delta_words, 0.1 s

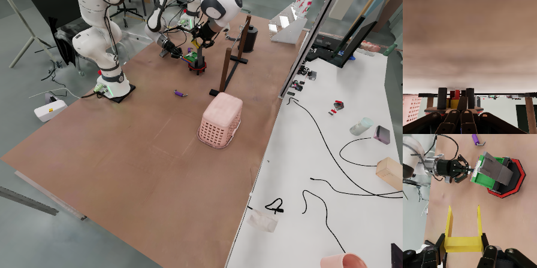R 4 569 1058, -49 78 38, 78 59 -21, 52. L -92 836 1317, 80 43 -42, 46 0 89, 0. Camera 871, 5 81 58, 100 -6 0

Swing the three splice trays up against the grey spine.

R right 3 up 10 away 26 tipnear 9 ccw 1 tipleft 3 close 40 L right 0 close 1
